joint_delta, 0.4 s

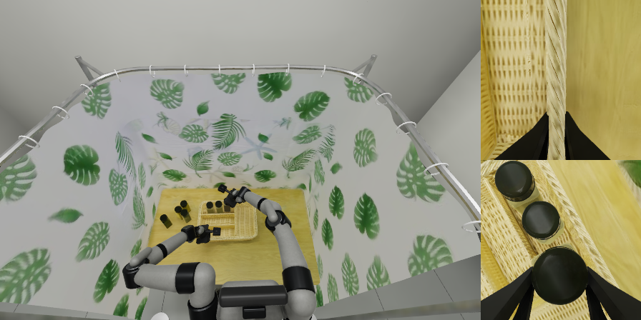R joints -80 -6 -100 -42 85 26 -24, 548 86 164, 23 44 -87, 87 -49 -2, 43. L joints -43 70 -69 -112 4 22 -46, 354 210 68, -1 -26 -97, -100 2 0, 13. Camera -66 33 1265, 65 -3 -76, -5 -100 -1

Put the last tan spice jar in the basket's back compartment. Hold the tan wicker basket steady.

R545480490533478480510457 L500500500500500500500487
